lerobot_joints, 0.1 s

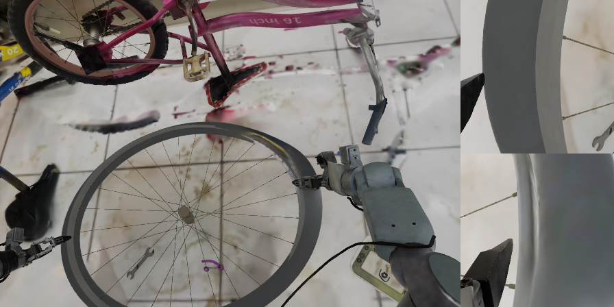R joints -26 56 -34 37 60 -24 -37, 543 -249 44, 31 53 -79, 35 -83 -43, 74. L joints 79 -12 8 -81 -109 13 12, 317 471 110, 46 -28 -84, 32 -84 45, 101. Camera 159 -208 1068, 42 17 -89, 6 -99 -16
{"right_j1.pos": -25.7, "right_j2.pos": 56.0, "right_j3.pos": -33.5, "right_j4.pos": 36.8, "right_j5.pos": 59.6, "right_j6.pos": -24.3, "right_j7.pos": -37.3, "right_grip.pos": 73, "left_j1.pos": 78.6, "left_j2.pos": -12.0, "left_j3.pos": 8.2, "left_j4.pos": -81.4, "left_j5.pos": -109.3, "left_j6.pos": 13.0, "left_j7.pos": 12.2, "left_grip.pos": 100}

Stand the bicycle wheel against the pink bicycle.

{"right_j1.pos": -24.7, "right_j2.pos": 57.1, "right_j3.pos": -34.3, "right_j4.pos": 35.3, "right_j5.pos": 58.6, "right_j6.pos": -24.3, "right_j7.pos": -37.5, "right_grip.pos": 34, "left_j1.pos": 80.4, "left_j2.pos": -12.2, "left_j3.pos": 8.5, "left_j4.pos": -80.9, "left_j5.pos": -110.6, "left_j6.pos": 10.5, "left_j7.pos": 13.9, "left_grip.pos": 100}
